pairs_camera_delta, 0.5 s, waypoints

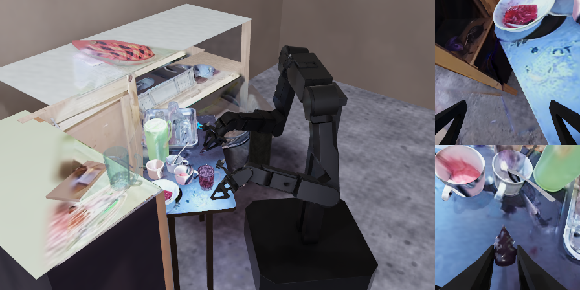R -51 8 1996, -63 73 28, -43 -62 66, 27. L -4 198 1717, -77 56 30, 23 -19 95, 99. Camera 1232, 0 -83 -56

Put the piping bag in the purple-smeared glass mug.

R: position x=+0 y=+6 z=-126 rotation rx=+14.1 ry=-9.0 rz=-28.4 grip=-2 | L: position x=+0 y=+0 z=+0
